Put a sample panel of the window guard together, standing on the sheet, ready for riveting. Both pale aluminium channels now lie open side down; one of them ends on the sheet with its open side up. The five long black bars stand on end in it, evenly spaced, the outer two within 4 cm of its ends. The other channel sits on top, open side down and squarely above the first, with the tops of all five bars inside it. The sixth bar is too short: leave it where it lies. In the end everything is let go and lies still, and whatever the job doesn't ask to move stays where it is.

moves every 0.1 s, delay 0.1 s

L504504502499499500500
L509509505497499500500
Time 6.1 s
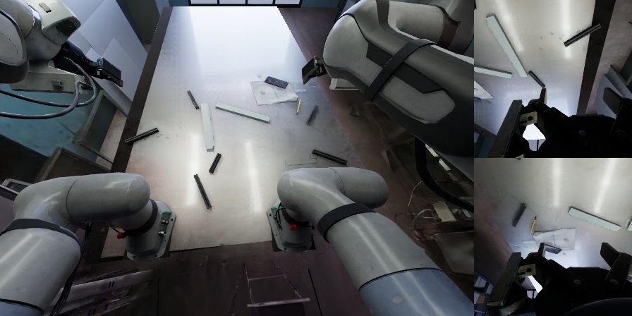C561 R570584368497588547400499495088e565541218 L400585359497588547400497498088e420541211

L522521512493497499495
L534532520490496498495
L549544529486494497489
L557552535484493496494
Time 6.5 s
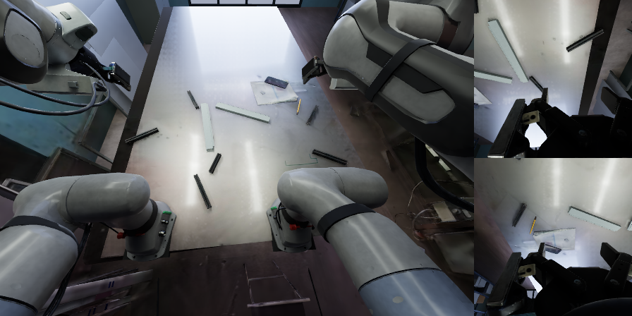C561 R570584368497588547400499495088e565541218 L407593361495592540400497496083e420535218

L561556539482492496489
L562556542481492495495
L562554543482493495492
L562553543484494495500
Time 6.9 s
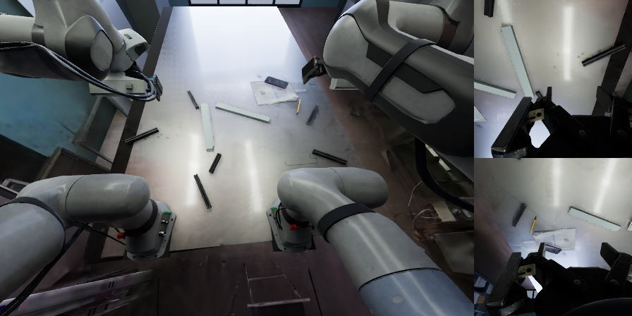C561 R570584368497588547400499495088e565541218 L421609369495597525401497490072e421523235

L560551541487494496500
L558549539489495496500
L555545535491495496500
L551541533493496496500
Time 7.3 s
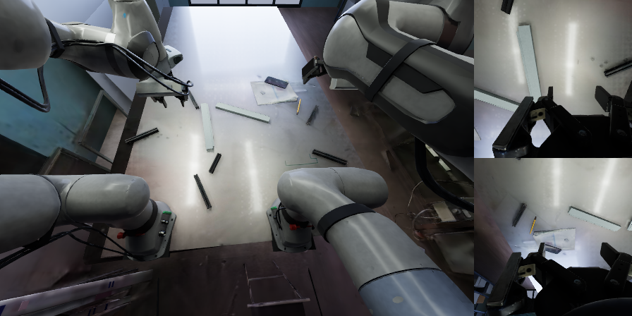C561 R570584368497588547400499495088e565541218 L438625379496599511401498486069e422515262

L546538531494496497500
L543536529495496498500
L539534528495497500500
L537532528496497500500
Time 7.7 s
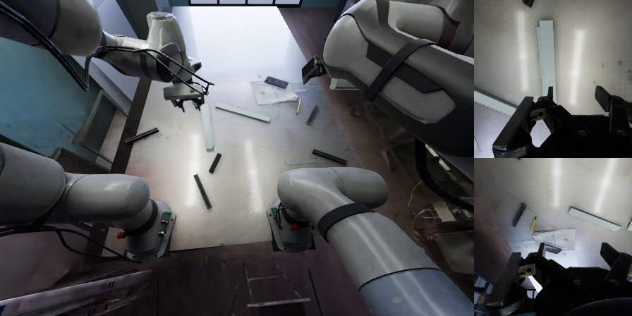C561 R570584368497588547400499495088e565541218 L453639386500600503402500482069e422515284

L531526525497498501500
L524521521498498501500
L514511515
L507504511
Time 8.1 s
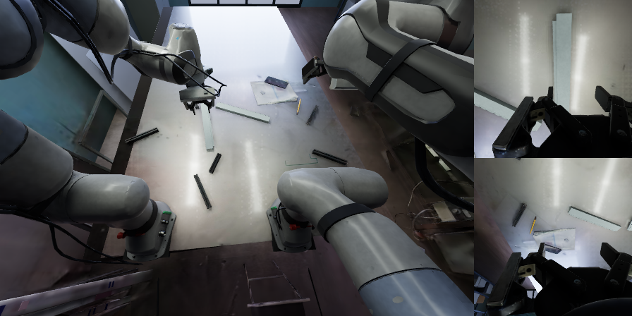C561 R570584368497588547400499495088e565541218 L461647391501600499402500481069e423518297

L502498508
L501496505
L500496504
L500496503
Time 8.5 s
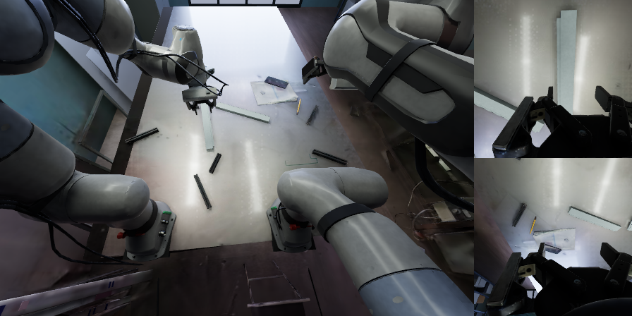C561 R570584368497588547400499495088e565541218 L462647392501600499402501481069e423519299

L500497503
L500498501
hold
hold
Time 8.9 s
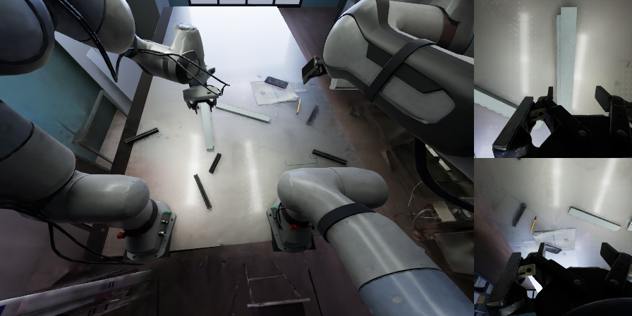C561 R570584368497588547400499495088e565541218 L462647393499600500402499480069e423519299

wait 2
L500504499
L500509499
L500524499
L501539499
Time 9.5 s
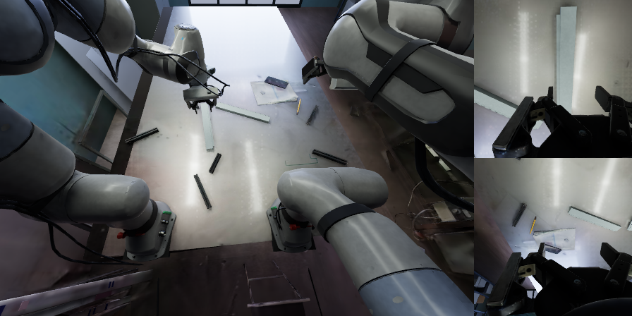C561 R570584368497588547400499495088e565541218 L462647393498600500402499480069e423520301

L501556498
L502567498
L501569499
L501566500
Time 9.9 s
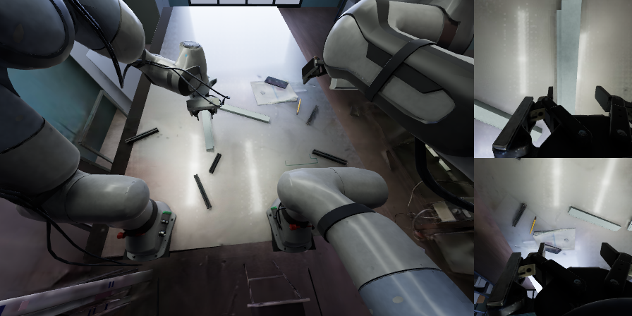C561 R570584368497588547400499495088e565541218 L462663392498600500402498481069e423523309

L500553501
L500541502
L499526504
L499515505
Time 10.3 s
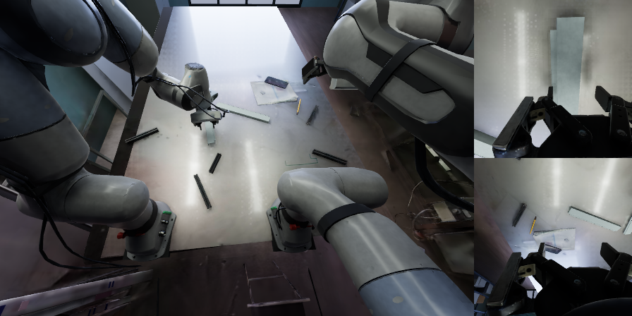C561 R570584368497588547400499495088e565541218 L463676391499600499402499481069e424529318

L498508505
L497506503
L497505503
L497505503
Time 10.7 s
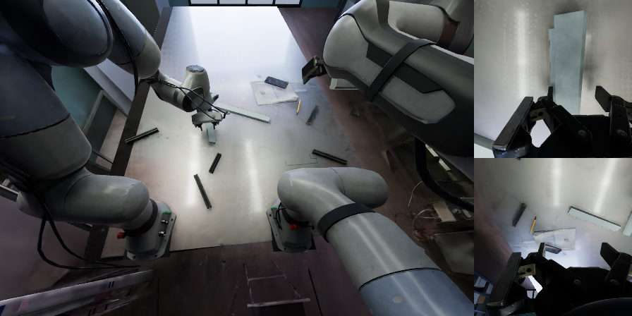C561 R570584368497588547400499495088e565541218 L463678392499600499402499481069e424530320

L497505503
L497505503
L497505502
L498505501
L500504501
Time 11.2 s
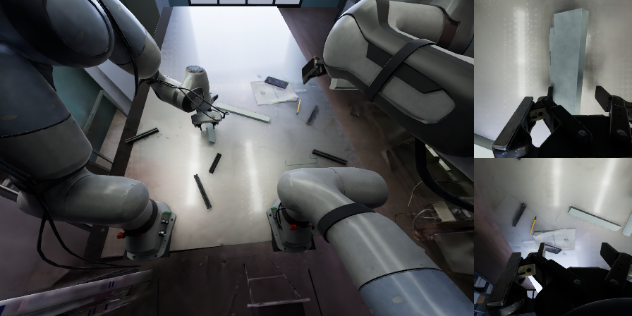C561 R570584368497588547400499495088e565541218 L462679392499600500402499480069e425530320

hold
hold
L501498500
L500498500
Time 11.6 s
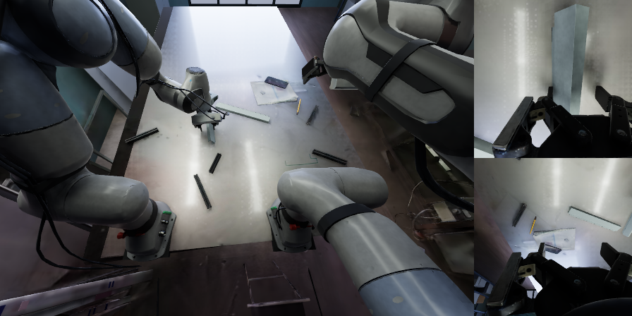C561 R570584368497588547400499495088e565541218 L462680393499600500402499480069e425531321

L499498500
L499498499
L499498499
L499498499
L499498499
L499498499
L499496499
L499495499
L498491499
L497488499
L494487498
L491488496
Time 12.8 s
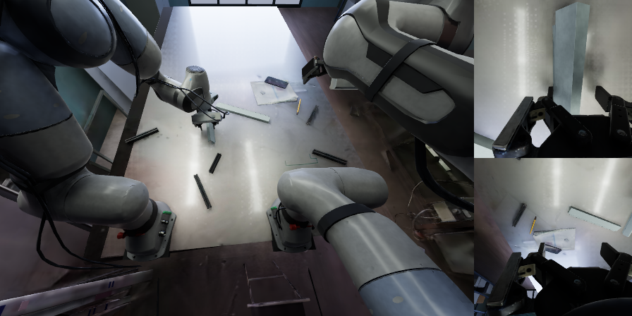C561 R570584368497588547400499495088e565541218 L462679394499600501402499480069e425530320

L487491493
L485494491
L486496490
L488497490
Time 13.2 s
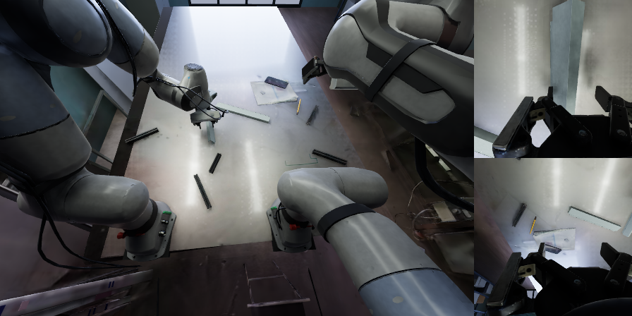C561 R570584368497588547400499495088e565541218 L461677394499600502402499479069e424529319

L492496493
L494496496498502499500
L498496504498503499500
L501495512498503499500
L503497519498503499507
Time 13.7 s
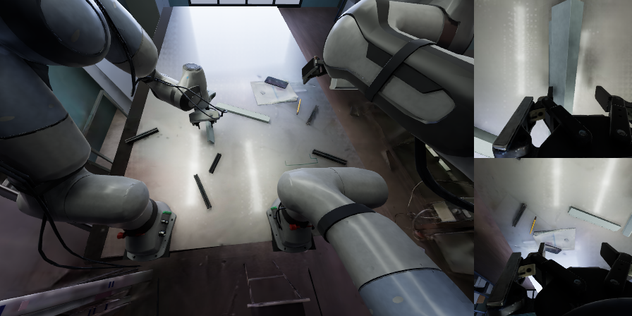C561 R570584368497588547400499495088e565541218 L460676395499600502402499479069e424529319

L505501522497503499507
L506509518497503499507
L506516514497503499500
L504518507497503499500
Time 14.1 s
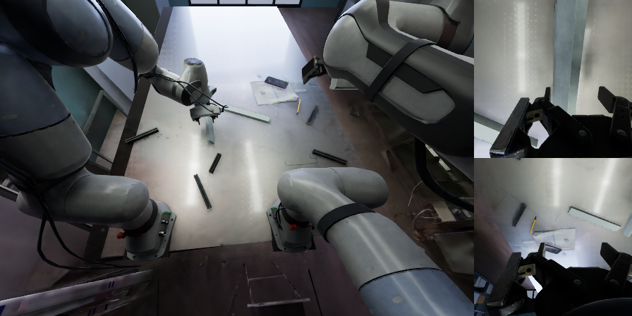C561 R570584368497588547400499495088e565541218 L461675401499600503402500479076e424531321

L502517504497503500500
L501512502497504500500
L501507502498504500500
L501505502498504500500
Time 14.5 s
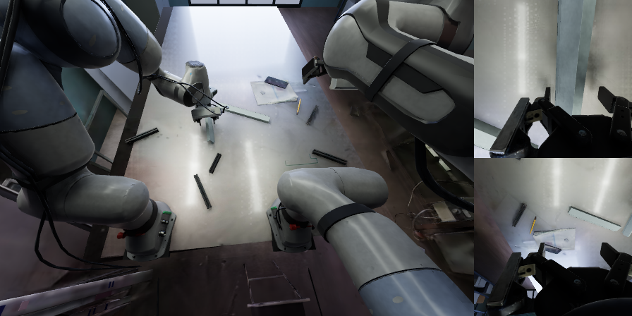C561 R570584368497588547400499495088e565541218 L461678401499600501402499479076e424533324

L500504502499503500500
L500504501498503500500
L500504500498503500500
L501503500
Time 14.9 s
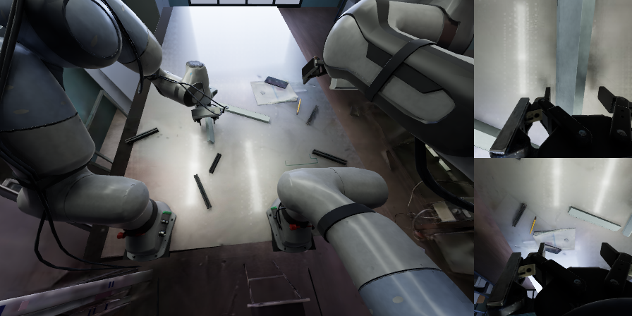C561 R570584368497588547400499495088e565541218 L461679402499600501402499481076e424533324

L501502500
hold
hold
hold
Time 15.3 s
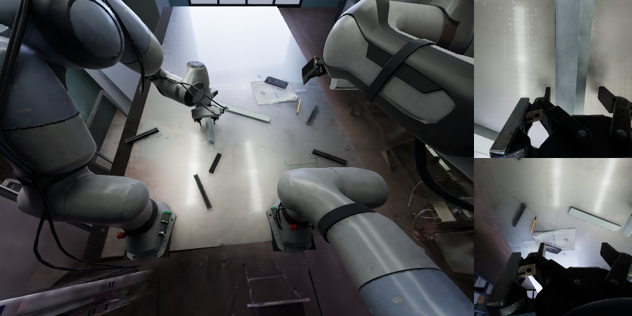C561 R570584368497588547400499495088e565541218 L461680402499600500402499483076e424534325

L501499499
L501499499
L501499499
L501499499
L501499499
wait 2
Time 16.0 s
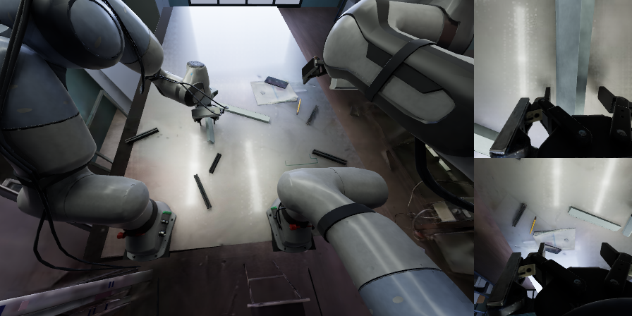C561 R570584368497588547400499495088e565541218 L461680402499600499402499482076e424534325

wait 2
L499497499
L498495499
L495492499
L492489499
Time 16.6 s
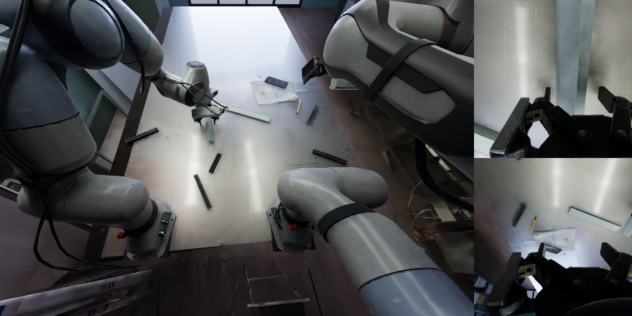C561 R570584368497588547400499495088e565541218 L461680402500600499402499482076e424534325

L487487498
L482487497
L478490495
L476493493
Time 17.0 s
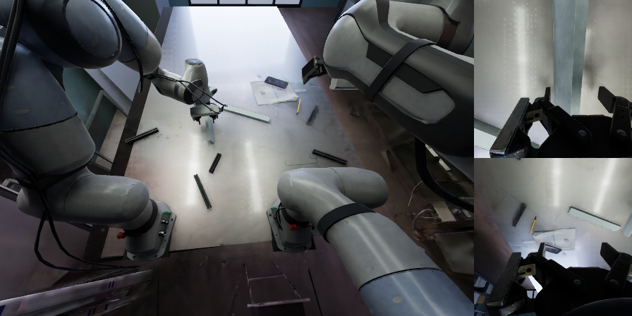C561 R570584368497588547400499495088e565541218 L460677403499600499402499482076e424533324

L477496491
L479497490
L483497491
L487497492
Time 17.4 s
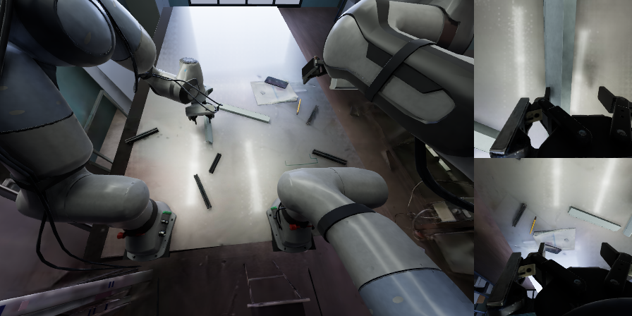C561 R570584368497588547400499495088e565541218 L454677402499600498402499482076e422532323

L493496494
L497496495
L505496497
L513495498
L519496499
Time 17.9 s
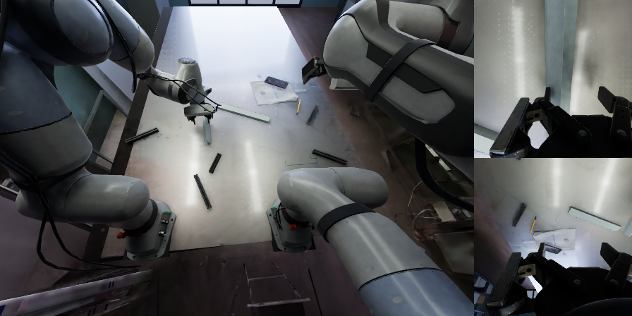C561 R570584368497588547400499495088e565541218 L454677401499600498402499482076e422532322

L524498501
L520503502
L516508502
L509512502
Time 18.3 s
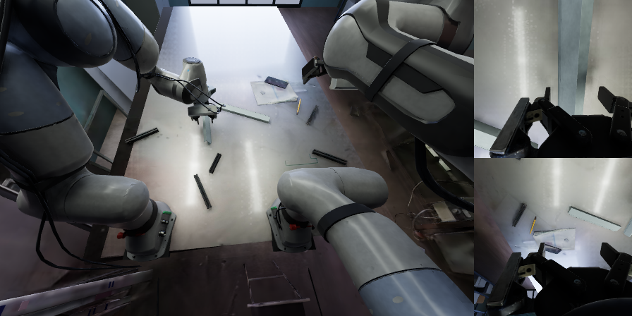C561 R570584368497588547400499495088e565541218 L460676401499600499401499485076e424532323

L504514503501497500500
L502512504501497500500
L501509505502497500500
L501506506502497500500
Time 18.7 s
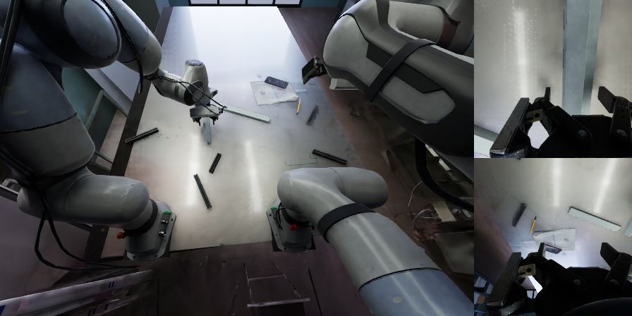C561 R570584368497588547400499495088e565541218 L461678400499600498401499485076e424533324

L501504506502497500500
L501504506502497500500
L501504505502497500500
L501504504502498500500
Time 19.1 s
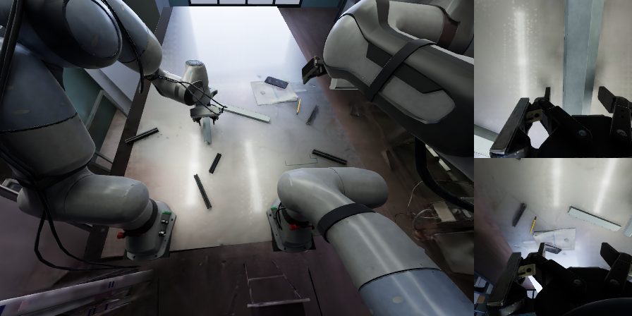C561 R570584368497588547400499495088e565541218 L461678401500600498401499483076e424533324

L500504503
L499503502
L498501502
L498499502
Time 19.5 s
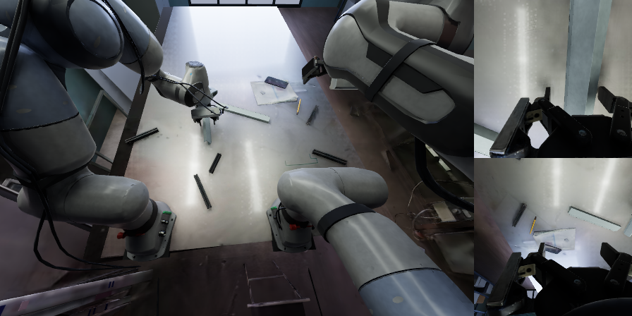C561 R570584368497588547400499495088e565541218 L461680401500600499402500482076e424534325

L499499501
hold
hold
hold
